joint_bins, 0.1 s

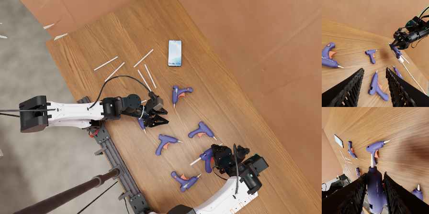R joints 0 121 105 -73 -35 10, 419 -154 137, 5 56 -82, -15 -81 -56, 31. L joints -21 63 25 15 19 -26, 307 79 174, 70 -61 -36, -39 -76 53, 45. Camera 218 -18 999, 11 17 -98, 85 -52 1

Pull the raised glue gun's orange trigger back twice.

127 130 130 128 135 126 0 126 128 129 125 119 125 126
